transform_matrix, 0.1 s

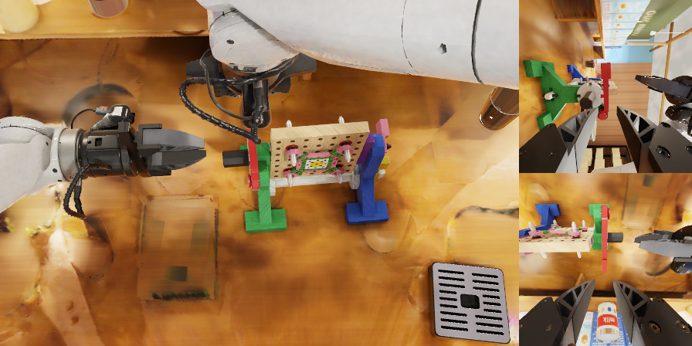R 464 39 258, 29 2 -96, -5 100 1, 30. L 418 120 167, 2 -100 -1, 0 -1 100, 39. Camera 94 39 784, 42 -1 -91, -4 -100 0
right matrix: -0.956 -0.046 0.291 0.464 -0.042 0.999 0.020 0.039 -0.291 0.007 -0.957 0.258; gripper: 0.030
left matrix: 1.000 -0.003 0.024 0.418 0.024 -0.006 -1.000 0.120 0.003 1.000 -0.006 0.167; gripper: 0.039

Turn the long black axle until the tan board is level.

done
